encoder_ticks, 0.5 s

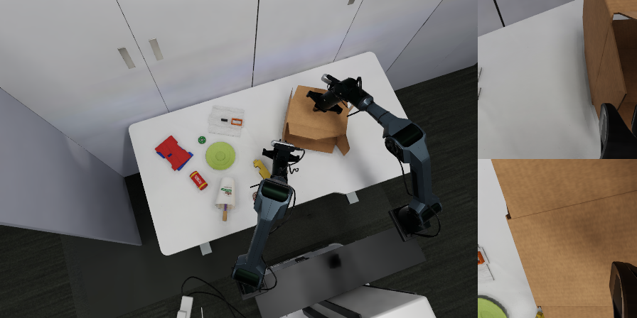R joints 13 131 -108 9 56 53, 494 -151 196, 19 19 -96, -65 -71 -27, 0. L joints -39 137 -59 -14 -46 11, 424 8 114, 77 -41 -49, -50 -87 -5, 15. Camera 48 321 1455, 26 -9 -96, -32 -95 0
2199,3544,822,2153,2683,2648,0,1600,3602,1372,1885,1528,2168,15

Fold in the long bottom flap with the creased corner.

2186,3572,871,2161,2616,2628,0,1478,3529,1450,1762,1421,2095,0
